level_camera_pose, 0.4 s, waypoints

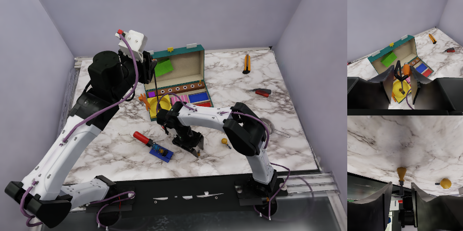R 87 849 294, 24 96 -17, 58 0 82, 36. L -83 485 463, 46 10 88, 89 0 -46, 29. Camera 890, -1 88 48, 100 2 0
R522712323524596483558500582036 L479621366546510588589500454029

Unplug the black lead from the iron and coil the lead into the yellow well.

L480623366546510588589500454000
